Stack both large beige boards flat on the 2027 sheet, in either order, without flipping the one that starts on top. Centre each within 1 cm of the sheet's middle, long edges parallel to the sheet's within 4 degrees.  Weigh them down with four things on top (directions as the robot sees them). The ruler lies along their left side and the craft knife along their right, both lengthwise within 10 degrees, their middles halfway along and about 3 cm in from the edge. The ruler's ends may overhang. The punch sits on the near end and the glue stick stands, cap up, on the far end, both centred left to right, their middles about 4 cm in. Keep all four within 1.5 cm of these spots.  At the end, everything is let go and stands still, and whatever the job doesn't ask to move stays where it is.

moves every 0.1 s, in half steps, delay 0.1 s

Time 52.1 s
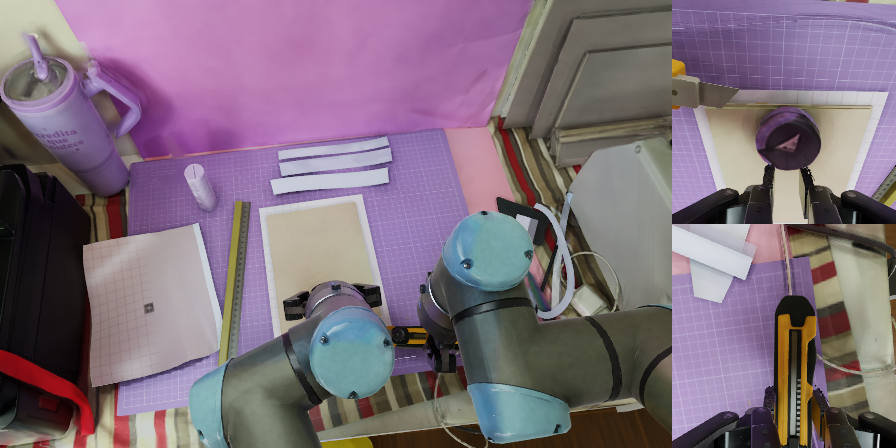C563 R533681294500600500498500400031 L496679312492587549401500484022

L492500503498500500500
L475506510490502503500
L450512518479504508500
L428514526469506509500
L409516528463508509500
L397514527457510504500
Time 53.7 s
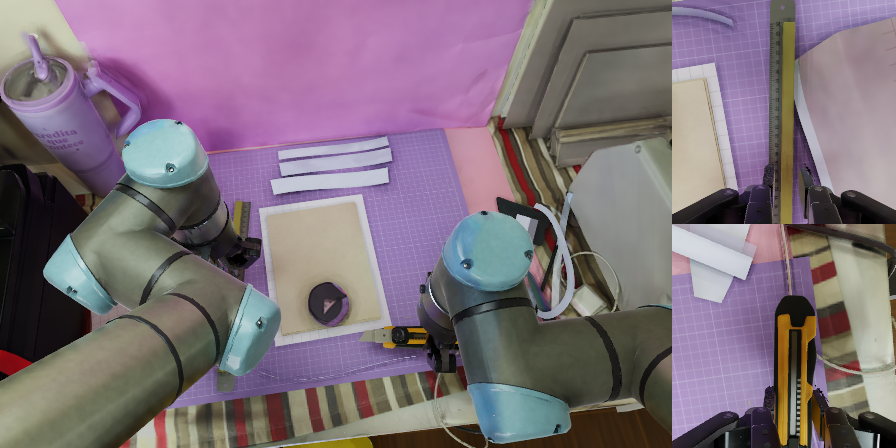C563 R533681294500600500498500400031 L456681320500600500400500501022

hold
R500500502500502500490
R498500506500506500490
R493498513500514500490
R488498521500522500490
R486496527500528500490
R483496533500534500490
R479496538500538500490
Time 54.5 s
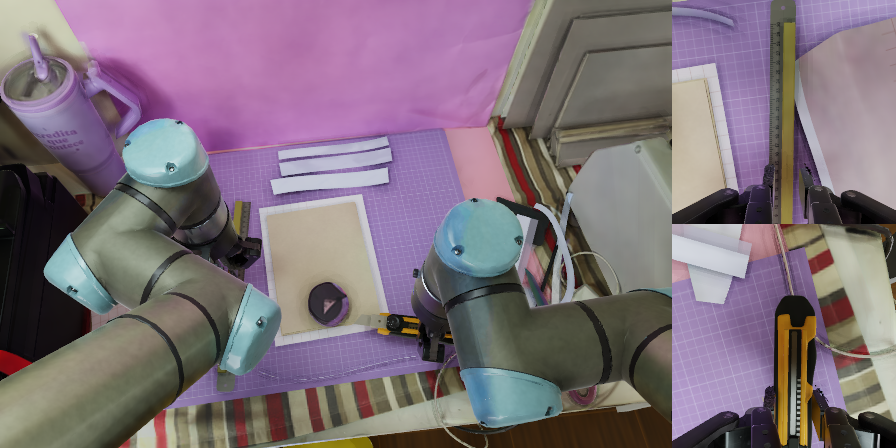C563 R531680298500600500484500401031 L456681320500600500400500501022

R477498540498542500490
R472498542498546500490
R470500546498550500490
R468500547500552500490
R466504549500554500490
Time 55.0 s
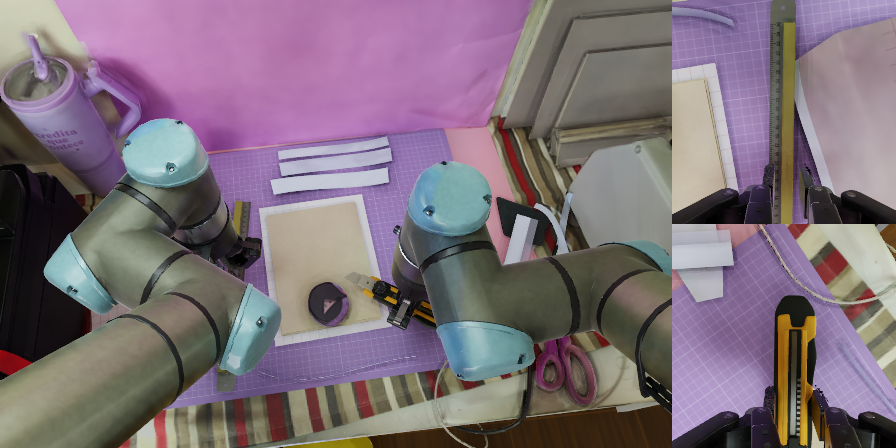C563 R525680308500600500450500413031 L456681320500600500400500501022

R464504547500554500490
R462506547500554500490
R462506545500552500490
R462510543500552500490
R464510541498550500490
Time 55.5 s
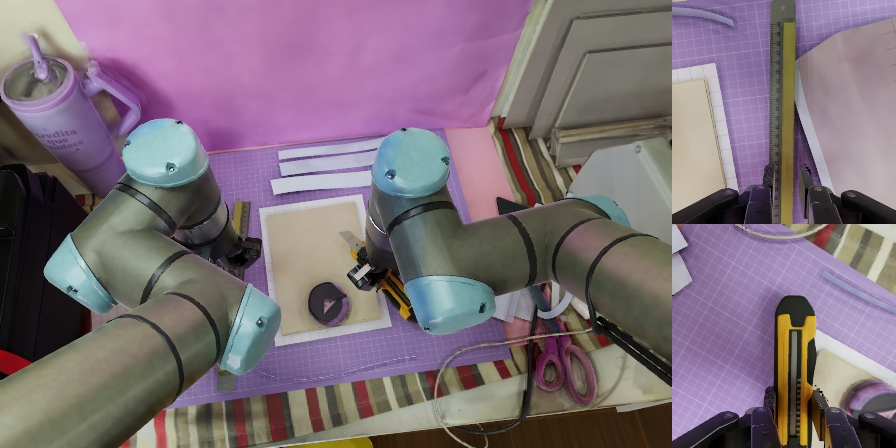C563 R517681319500600500419500442031 L456681320500600500400500501022

R467512537498546500490
R467510533500542500490
R469512530500536500490
R474510526500532498490
R478508520500526500490
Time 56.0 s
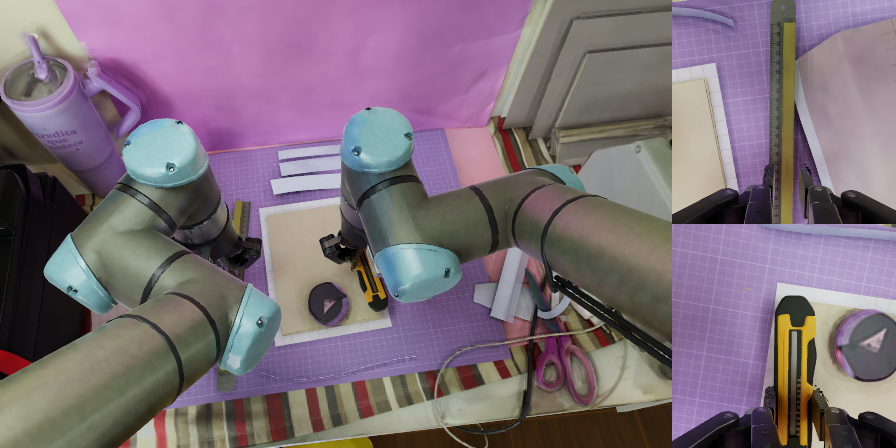C563 R510683327500600500404500472031 L456681320500600500400500501022

R485506513500520500490
R489504509500512500490
R496504506
hold
hold
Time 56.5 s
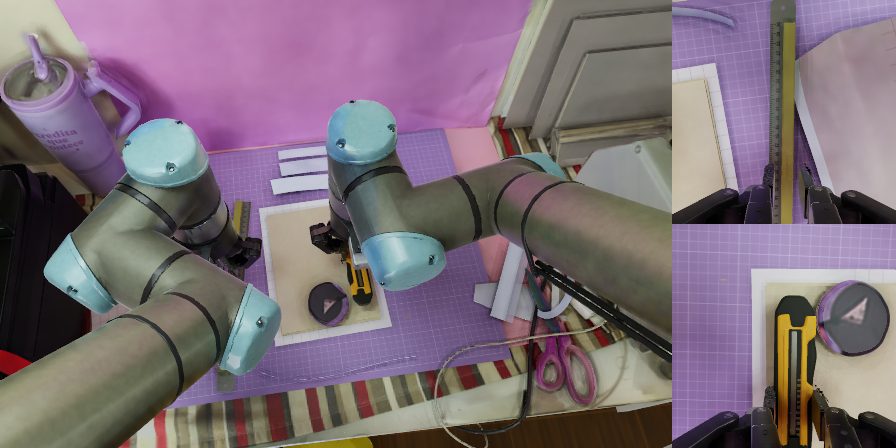C563 R507684329500600500401500484031 L456681320500600500400500501022

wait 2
R500508500 L500512500
R500514500 L500524500
R500518500 L500534500
R500518498 L498534498
R500516498 L498530498
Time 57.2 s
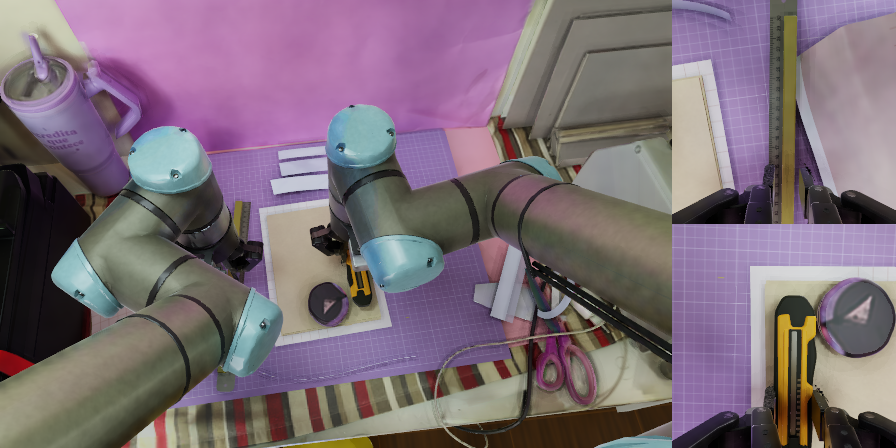C563 R507686329500600500401500484031 L456684321500600500400500501022

R500516498 L498530500
R500514500 L500530500
R500512500 L500526500
R500508500 L500518498
R500508498 L500512498
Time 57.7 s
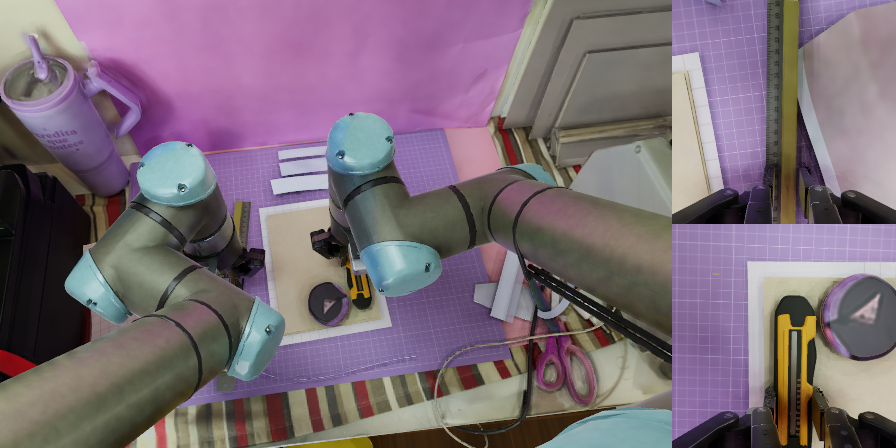C563 R507689329500600500401500484031 L456691321500600500400500501022

R500506498500500500515 L500508498500500500477
R500504498500500500515 L500504498500498500477
R500500500500500500515 L500500498500498500478
R500500500500500500508 L500500498500500500487
L500500498500500500487
